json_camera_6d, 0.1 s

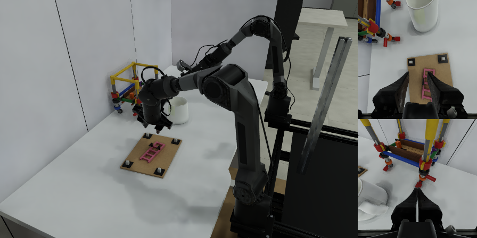R -28 -137 1259, -80 54 24, -11 -53 84, 0. L -93 29 975, -6 51 86, 89 41 -18, 43. Camera 643, 0 -84 -55
{"right": {"position": [-0.028, -0.137, 1.259], "rotation": [-0.585, -0.646, -0.489, -0.111, -0.534, 0.838], "gripper": 0.000}, "left": {"position": [-0.093, 0.029, 0.975], "rotation": [0.446, -0.757, 0.478, 0.893, 0.412, -0.181], "gripper": 0.043}}

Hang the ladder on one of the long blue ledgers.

{"right": {"position": [-0.028, -0.137, 1.259], "rotation": [-0.585, -0.647, -0.489, -0.110, -0.533, 0.839], "gripper": 0.000}, "left": {"position": [-0.085, 0.041, 0.966], "rotation": [0.489, -0.718, 0.495, 0.871, 0.426, -0.244], "gripper": 0.045}}
